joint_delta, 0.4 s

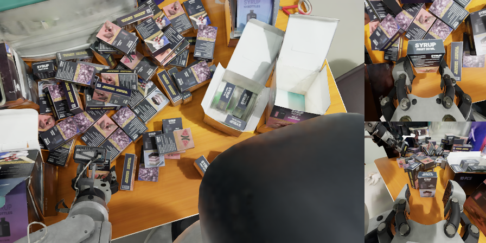R joints -55 -25 -24 -107 -47 27 -58, 193 -108 98, 64 77 0, 77 -64 0, 74. L joints 13 -14 38 -134 20 50 -6, 292 257 79, 63 -9 -78, -32 -93 -16, 56. Camera 165 76 1022, 20 -5 -98, -26 -97 0

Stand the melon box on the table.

R498500499500498502500501 L746492437598385469962493
